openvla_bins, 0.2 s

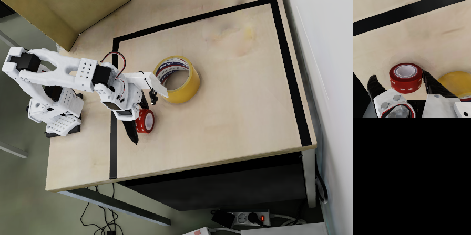R -70 -2 734, 38 39 84, 19 -92 34, 68. Camera 631, -35 -39 -85

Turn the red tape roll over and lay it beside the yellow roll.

129 129 130 133 102 138 154
